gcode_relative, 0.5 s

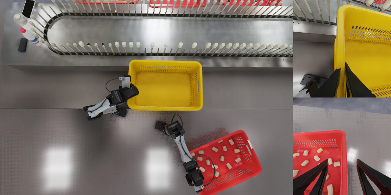R -286 -526 226, -49 -58 -66, -69 72 -12, 68. L 198 145 349, 65 3 -76, 30 -93 22, 9. Camera -1 -17 1532, 13 2 -99, 33 -94 2

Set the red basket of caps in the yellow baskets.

T1 G91 G1 X-13.6 Y0.7 Z-0.3 A-2.0 B0.7 C-1.4 S68.3
T2 G91 G1 X0.9 Y-0.2 Z0.2 A0.1 B-0.3 C0.0 S0.0
